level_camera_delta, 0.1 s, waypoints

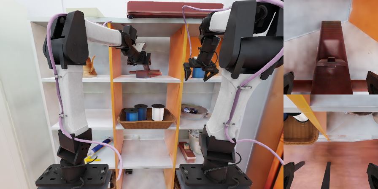R 269 62 580, -3 88 47, 100 3 1, 90. L 7 -13 742, 45 37 81, 88 0 -48, 89. Camera 676, 0 24 97, 100 -1 0

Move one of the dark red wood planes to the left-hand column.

R500500500 L500502500500499501501
